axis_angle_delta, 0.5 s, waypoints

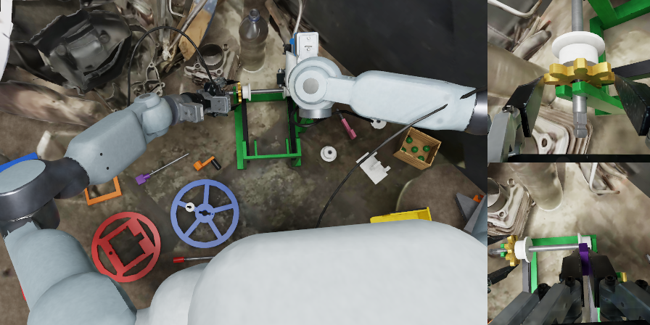R 515 -106 289, 46 -1 -89, -4 -100 0, 7. L 541 27 142, 38 -72 -59, -83 2 -55, 62. Camera 104 48 1194, 22 -2 -98, -9 -100 0

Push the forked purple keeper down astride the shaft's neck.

right position: 0.0 0.0 0.0; rotation: 0.04 -0.97 -0.26 0.2; gripper: 0.0
left rotation: -0.20 0.32 0.93 0.1; gripper: 2.0
